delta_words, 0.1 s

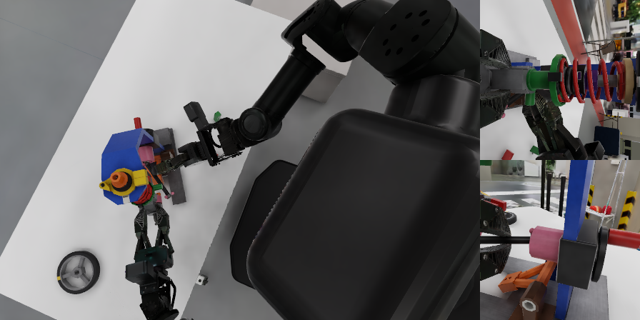R -241 849 117, -85 44 -29, 37 89 27, 11. L -242 820 14, -21 35 91, 97 0 23, 26. Camera 958, 0 98 18, 100 0 0

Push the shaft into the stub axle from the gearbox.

R down 1 away 4 tipaway 0 close 11 L right 0 close 26
